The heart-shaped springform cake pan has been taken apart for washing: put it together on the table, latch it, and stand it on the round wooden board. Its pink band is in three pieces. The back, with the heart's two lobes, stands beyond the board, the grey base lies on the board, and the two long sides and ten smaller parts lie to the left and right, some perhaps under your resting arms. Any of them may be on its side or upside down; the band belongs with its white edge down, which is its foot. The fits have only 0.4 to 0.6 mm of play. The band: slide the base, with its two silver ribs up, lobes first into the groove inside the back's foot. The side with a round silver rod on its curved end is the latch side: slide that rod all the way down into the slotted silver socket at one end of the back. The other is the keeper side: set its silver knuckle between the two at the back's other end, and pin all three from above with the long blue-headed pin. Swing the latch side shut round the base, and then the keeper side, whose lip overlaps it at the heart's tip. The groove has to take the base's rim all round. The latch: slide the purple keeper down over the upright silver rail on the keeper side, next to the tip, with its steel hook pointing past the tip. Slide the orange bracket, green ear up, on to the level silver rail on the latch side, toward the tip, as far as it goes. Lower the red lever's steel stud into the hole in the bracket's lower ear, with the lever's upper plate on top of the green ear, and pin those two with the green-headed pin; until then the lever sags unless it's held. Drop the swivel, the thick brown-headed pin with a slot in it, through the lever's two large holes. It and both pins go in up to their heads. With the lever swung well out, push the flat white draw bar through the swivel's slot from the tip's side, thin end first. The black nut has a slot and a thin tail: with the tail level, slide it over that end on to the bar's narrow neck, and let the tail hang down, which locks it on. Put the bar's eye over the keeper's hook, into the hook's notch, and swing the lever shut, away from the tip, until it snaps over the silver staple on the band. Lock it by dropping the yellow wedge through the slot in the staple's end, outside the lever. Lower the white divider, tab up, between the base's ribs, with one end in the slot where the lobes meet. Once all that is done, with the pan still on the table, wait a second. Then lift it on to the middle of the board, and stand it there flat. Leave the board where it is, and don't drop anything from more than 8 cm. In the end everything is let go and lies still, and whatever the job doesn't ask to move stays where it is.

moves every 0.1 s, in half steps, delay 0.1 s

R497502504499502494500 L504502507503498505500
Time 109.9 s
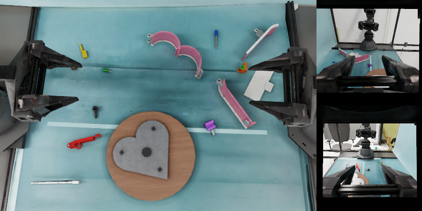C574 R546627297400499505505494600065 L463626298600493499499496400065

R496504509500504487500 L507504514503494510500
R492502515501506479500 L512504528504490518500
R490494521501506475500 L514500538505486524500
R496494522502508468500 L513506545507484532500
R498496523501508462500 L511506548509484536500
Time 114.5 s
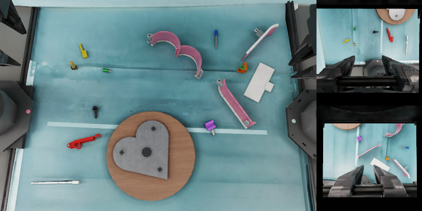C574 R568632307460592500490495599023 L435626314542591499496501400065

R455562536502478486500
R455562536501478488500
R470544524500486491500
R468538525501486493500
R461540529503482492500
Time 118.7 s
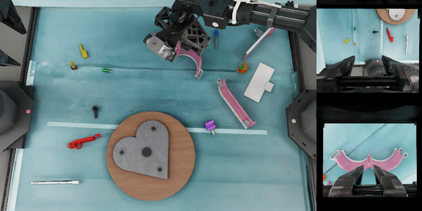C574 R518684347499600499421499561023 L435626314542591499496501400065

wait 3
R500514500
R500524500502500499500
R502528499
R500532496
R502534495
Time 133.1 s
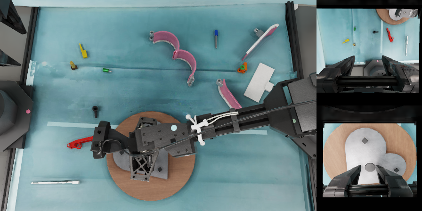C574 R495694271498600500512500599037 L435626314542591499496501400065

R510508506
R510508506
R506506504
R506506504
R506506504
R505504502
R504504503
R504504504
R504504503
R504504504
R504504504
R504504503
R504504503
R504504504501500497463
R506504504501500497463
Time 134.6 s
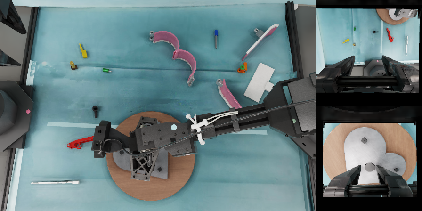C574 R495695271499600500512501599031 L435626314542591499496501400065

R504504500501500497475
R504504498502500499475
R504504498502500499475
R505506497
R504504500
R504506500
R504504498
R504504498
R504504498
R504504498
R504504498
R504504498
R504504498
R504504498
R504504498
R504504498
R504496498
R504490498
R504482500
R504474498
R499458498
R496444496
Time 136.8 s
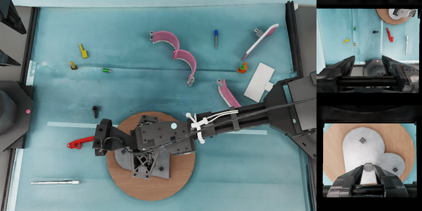C574 R497695272501600500513499599026 L435626314542591499496501400065

R490446494
R483448493498498510490
R480454492499498512490
R480456492499498512490
R480456492497498513490
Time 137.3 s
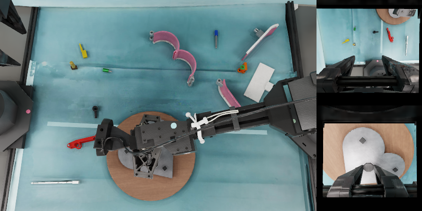C574 R498693272505600501513498599026 L435626314542591499496501400065

R481454494497500513490
R484464495498500510490
R491478496
R496490497
R499496498
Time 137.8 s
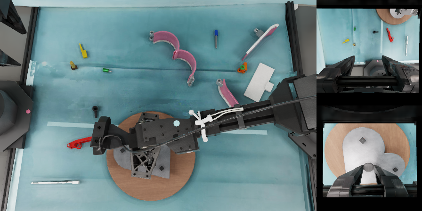C574 R496688272500600500513500599026 L435626314542591499496501400065

hold
hold
R502498504499498507490 L506506499504498494460
R502494508498498514490 L515512499505496488460
R509494518498498523490 L527520496507492479468
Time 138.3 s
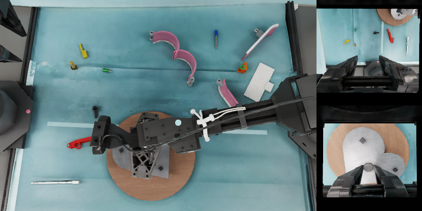C574 R495687272496600500513501599026 L436626314544590501497502400042

R514498529497498530490 L534526492508492471488
R517496534498496537490 L545532491507490465500
R516498541497498539490 L547536492505490462500
R517498543498498541490 L552538492504490460500
R518500540500498540490 L554540491502490459500
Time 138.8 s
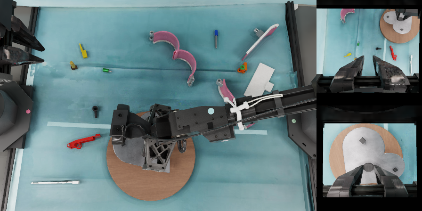C574 R497682276468595497510507599026 L445632313564576509507506400020

R519502538500498540490 L557540489499490458500
R519504538503496541490 L557542489495490458500
R521504538503498541490 L559542488491492460500
R520504539503498541490 L559542488489492461500
R520504539504498540490 L562548489487492466500
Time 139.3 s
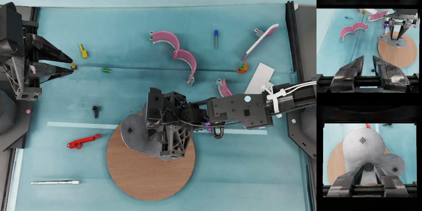C574 R499677284434575496504509600026 L459641311586550513518495402020

R521504541504500540490 L563548487487494469500
R521506538504500540490 L563550487484498472500
R523506538504502540490 L560548486482498473500
R522506540506502539490 L560548486480500474500
R524506539506502539490 L559548484479502475500
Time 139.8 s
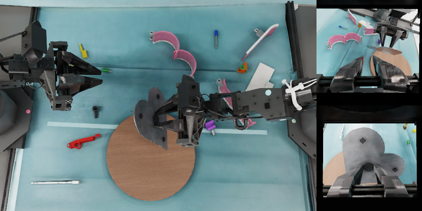C574 R501672290414551498502507600026 L471649309594533512520478405020

R524506539506504539490 L558548482476504474500
R525510541508504538490 L558546482476506474500
R526518538508504534490 L557542480473506473500
R528528538507506528490 L554538482471508474500
R521536525504504513490 L538516486481506480500
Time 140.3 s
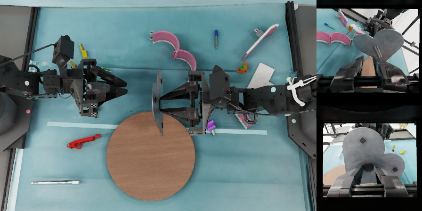C574 R504665298401517502503503600026 L485661307598517506514454412020

R520540517504504507490 L532508488483506479500
R518542513504502503490 L532508488482506478500
R518544513503502501490 L532510488482508478500
R516546514 L527504491486506480500
R515550508502502490490 L521502494487506484500
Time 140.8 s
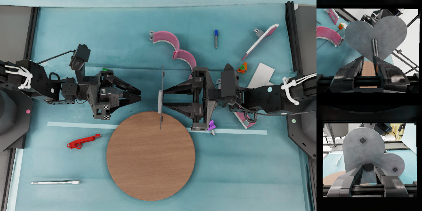C574 R505663301400503504504501600026 L492667304600505501503439421020

R514550506501502488490 L516498496490504485500
R513550504501502488490 L514496497491504487500
R513550504501502488490 L511494499494504487500
R513552504500500487490 L511494499494504487500
R511536504500500491490 L510496497492504488500
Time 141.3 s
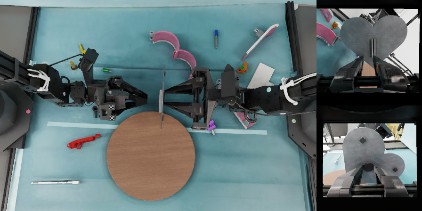C574 R506666302400505504504500600026 L497669303600496497496432426020

R506520504 L508494498492502488500
R503510501 L504490500497502490500
R502504499 L502486499501502493500
L498484501
L497486499
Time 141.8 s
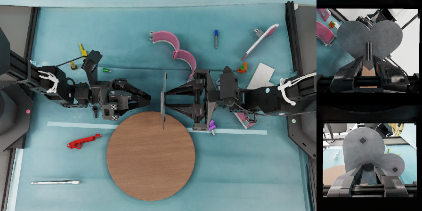C574 R507669302400507505505500600026 L498670303600493496492430429020

L496486502
L498486501
L498486501
L497488499
L497492499
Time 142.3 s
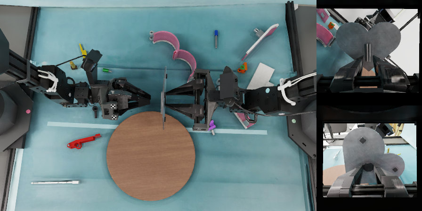C574 R507669302400507505505500600026 L498669303600491496491430429020

hold
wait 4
L506500504
L513500507499500503500
L511500508
L509496504
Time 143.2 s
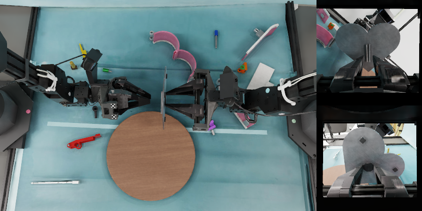C574 R507669302400507505505500600026 L498669304600492496492431428020

L517494503
L525494501
L529494499
L521496496
L519500497
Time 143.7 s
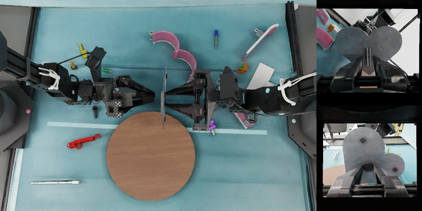C574 R507669302400507505505500600026 L501668305600492497492431428020

L521500494
L519502493
L521500492
L521502492
L519502493
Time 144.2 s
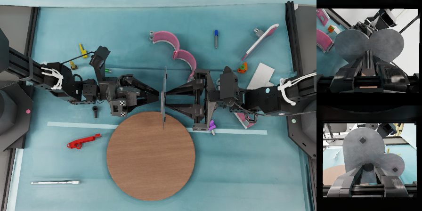C574 R507669302400507505505500600026 L504668305600492497492431428020

L513502489
L509502491
L509500491
L509500491
L509500491
L505500493
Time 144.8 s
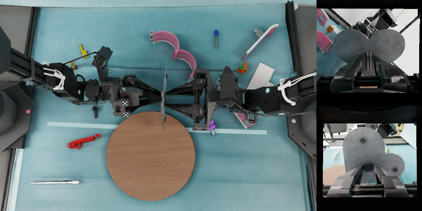C574 R507669302400507505505500600026 L505668305600492497492431428020

L504502498
hold
hold
hold
hold
L500500500500502500480
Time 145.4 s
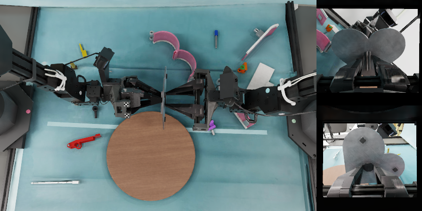C574 R507669302400507505505500600026 L505668304600492496492430429020

L500498500499502498480
L498500501500500500491
L498500501500500500491
L498500501500500500491
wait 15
R499500503500500500514
R499500503500500500509
R500500500500500500507
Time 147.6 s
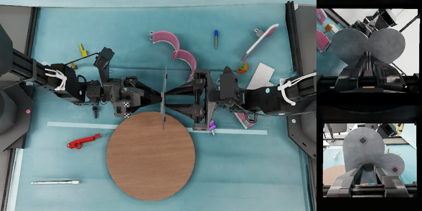C574 R507669302400507504504500600031 L505668304600492495491430429010

hold
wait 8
R520500499
R540496500
R553490498
R555484497
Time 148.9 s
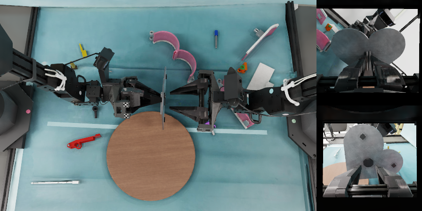C574 R511670302400509505505500600035 L505668304600492495491430429010

R538488499495500498531 L493496504503498505491
R520490499490500494531 L482492504505496511491
R513490503480500487518 L467492510508494521491
R511492504472500480500 L460494513512492528491
R513492507470502475500 L457498521514490533491
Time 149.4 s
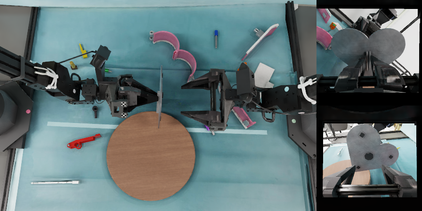C574 R517668302401514504505509600064 L502668304600501498499432427010

R513490507470504470500 L458504528514490538491
R511488508471506470500 L462508530513490540491
R507482510476510470500 L465512533514490542491
R508482512479514468500 L470516533513490543491
R506480513482516469500 L474516533511490544491
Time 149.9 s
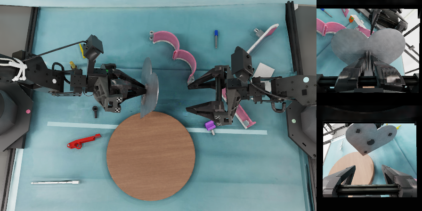C574 R521668303408538502515531594064 L494669310595530506522444420010

R505478511485520470500 L486512534509492540491
R506478513489524470500 L493512535507492541491
R505478506494526470500 L496514538505494542491
R504476504496528470500 L502512535503494541491
R504478509502530472500 L504512536503494541491
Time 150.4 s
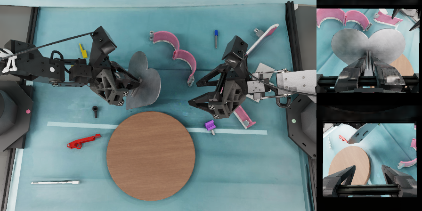C574 R525667306425564513545536582064 L490674317577562514544462419010

R503476510507532474500 L509516536501496542491
R503474510509534478500 L511520535496496542491
R503476510512536479500 L513520534495496543491
R503482510515536481500 L517520534494496541491
R503484510519536484500 L520522535494498541491
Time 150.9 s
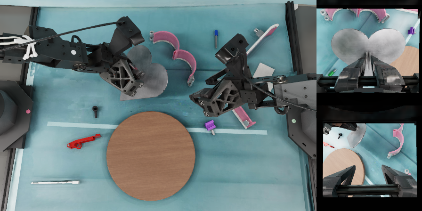C574 R528664308443576532569524568064 L491679323555582514555477420010

R503484510522536487500 L524522535494498541491
R503484510525536487500 L524522535492498542491
R502482508527536491500 L527524536492500542491
R503482510530536492500 L530524538489500541491
R500480509530532496500 L535526538487500538491
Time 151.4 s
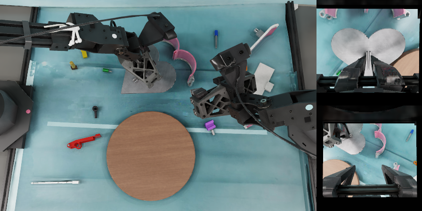C574 R530663310466574558590506544064 L496687330521597508560493421010

R499480507528528497500 L536526536488500535491
R495484503518516500500 L527512527493498521491
R494484501514512502500 L519504520496498513491
R494484501514510502500 L520500517497500508491
R494486501513508503500 L520502517497500508491
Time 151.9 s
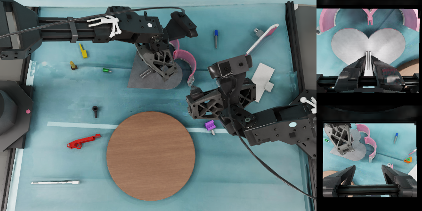C574 R532662311478567571595500530064 L501692334503600501560499420010

R491488500508502503500 L520500517498500505491
R491488500 L514504515
R490488498 L512506510
R492488497 L507506510
R495492498 L507504510
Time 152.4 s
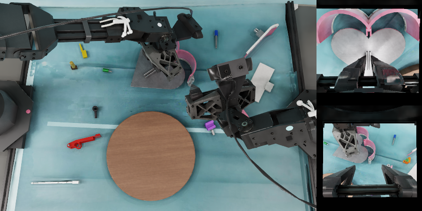C574 R531661311478565573596500529064 L503696335499600500560500420010

R497496499 L507504510
L507504510
L505504511
L505500511
L504494509
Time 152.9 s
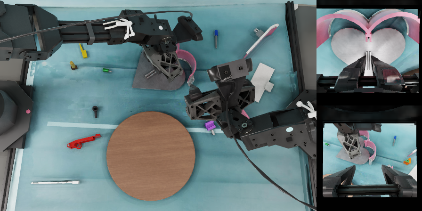C574 R531661311478564574596500529064 L504699336500600500560500420010

L504492507
L504488507
L504488507
L504488507
L504488507
L503488505
L503490505
L503492505
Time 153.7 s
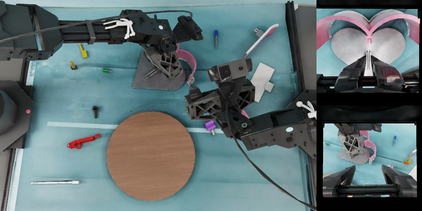C574 R531661311478564574596500529064 L504700336500600500560500420010

L504492503
L501494502
L502496499
L502496499
L500496500
L500496500
L502496499
hold
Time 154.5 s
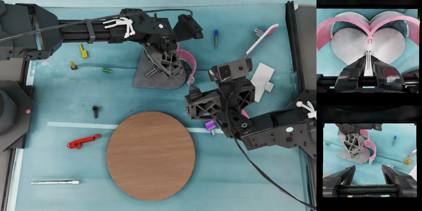C574 R531661311478564574596500529064 L505699337500600500560500420010

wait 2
L503502496500498500509
L504508496
L507510496
L508512494500498500500
L504516494
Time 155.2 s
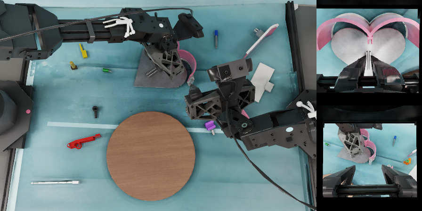C574 R531661311478564574596500529064 L505698337501600501562500421010

L504516494
L501516493
L501516493
L499518494
L501516493
L499514494
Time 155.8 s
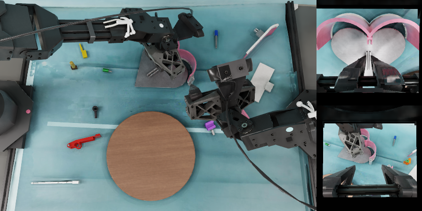C574 R531661311478564574596500529064 L506699337501600501562500422010

L502508495
L501506497
hold
hold
hold
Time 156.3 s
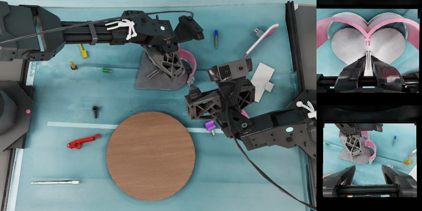C574 R531661311478564574596500529064 L506700336501600500562500421010

L502500504
L505500506
L509500509
L507500510
L506500513
L504500513
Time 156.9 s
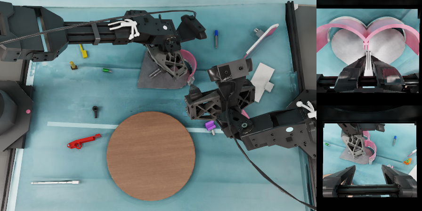C574 R531661311478564574596500529064 L508700337501600500562500421010

L506500513
L507500514
L505500515
L504500518
L504500518
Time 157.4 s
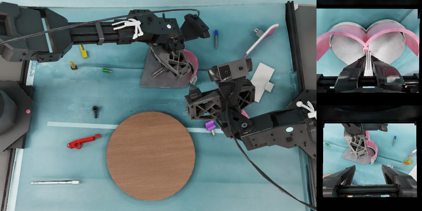C574 R531661311478564574596500529064 L510700338501600501562500421010

L504500518
L501500515
L497500513
L497500513
L497500513
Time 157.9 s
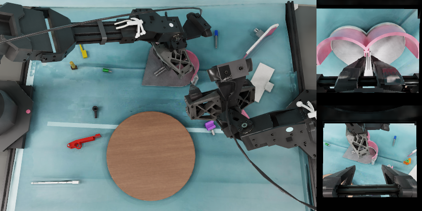C574 R531661311478564574596500529064 L511700339501600501562500421010

L495500512
L495498512
L496500511
L497500508
L496500506
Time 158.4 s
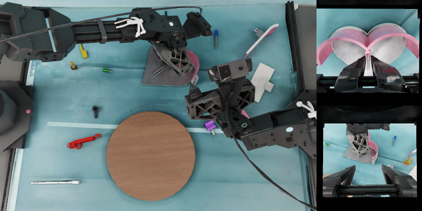C574 R531661311478564574596500529064 L511700340501600500562500421010

L496500506
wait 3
L500498500500498500500
L502500499
L502502499500496500500
L502502499500494500500
L504500498500494500500
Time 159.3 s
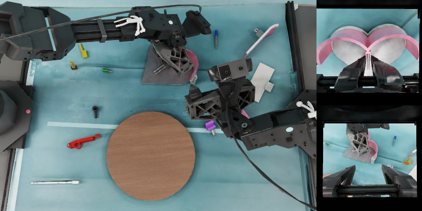C574 R531661311478564574596500529064 L511700341501600500562500422010

L504500498500494500500
L505500497500494500500
L505498497
L504500498
L504500498
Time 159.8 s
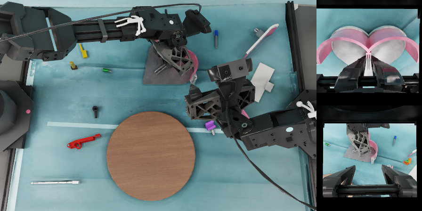C574 R531661311478564574596500529064 L511700341500600500565500424010

L504500498
L503500496
hold
L503500496
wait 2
L501500497500498500514
